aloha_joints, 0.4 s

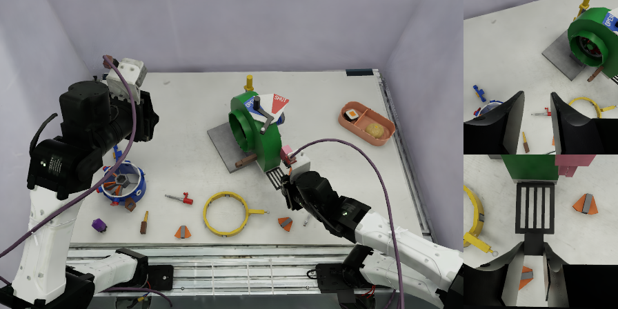R joints 46 52 30 -14 16 12, 221 -126 115, 73 37 -57, 45 -89 0, 22. L joints -20 67 103 -61 -1 0, 268 211 413, 86 -30 -43, -33 -95 0, 31. Camera -165 18 971, 51 2 -86, -1 -100 -2
[-0.357, 1.164, 1.795, -1.070, -0.013, -0.004, 0.38, 0.803, 0.909, 0.516, -0.238, 0.271, 0.209, 0.26]

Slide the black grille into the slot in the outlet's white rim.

[-0.353, 1.166, 1.816, -1.090, -0.009, -0.004, 0.38, 0.788, 0.930, 0.521, -0.220, 0.263, 0.206, 0.00]
